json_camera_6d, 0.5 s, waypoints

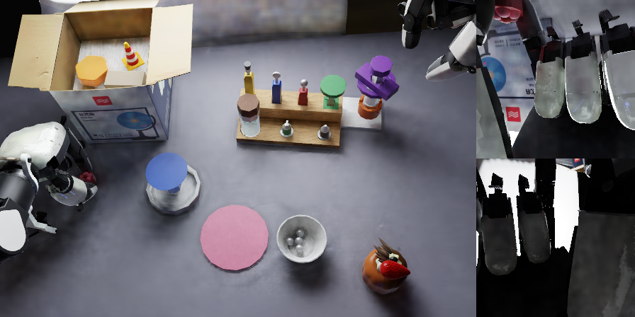R 229 -129 624, -67 58 47, 38 80 -46, 37, tips 40 102 69, 43 40 74, 22 73 5, 37 71 -9, 48 71 -25. L -238 32 800, 80 4 59, -31 -83 47, 20, tips 45 -94 69, 44 -47 72, 22 -72 11, 34 -72 -3, 47 -70 -18. Camera 712, -8 -47 -88
{"right": {"position": [0.229, -0.129, 0.624], "rotation": [0.645, 0.133, 0.752, 0.375, 0.803, -0.464], "gripper": 0.037, "thumb": [0.040, 0.102, 0.069], "index": [0.043, 0.040, 0.074], "middle": [0.022, 0.073, 0.005], "ring": [0.037, 0.071, -0.009], "little": [0.048, 0.071, -0.025]}, "left": {"position": [-0.238, 0.032, 0.800], "rotation": [-0.511, 0.561, 0.651, -0.307, -0.827, 0.471], "gripper": 0.020, "thumb": [0.045, -0.094, 0.069], "index": [0.044, -0.047, 0.072], "middle": [0.022, -0.072, 0.011], "ring": [0.034, -0.072, -0.003], "little": [0.047, -0.070, -0.018]}}

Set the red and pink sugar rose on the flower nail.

{"right": {"position": [0.229, -0.129, 0.624], "rotation": [0.645, 0.133, 0.752, 0.375, 0.803, -0.464], "gripper": 0.044, "thumb": [0.040, 0.102, 0.069], "index": [0.043, 0.041, 0.074], "middle": [0.022, 0.073, 0.005], "ring": [0.037, 0.071, -0.009], "little": [0.048, 0.071, -0.025]}, "left": {"position": [-0.241, 0.021, 0.778], "rotation": [-0.516, 0.554, 0.653, -0.299, -0.831, 0.469], "gripper": 0.015, "thumb": [0.045, -0.094, 0.069], "index": [0.044, -0.046, 0.072], "middle": [0.022, -0.072, 0.011], "ring": [0.034, -0.072, -0.003], "little": [0.047, -0.070, -0.018]}}
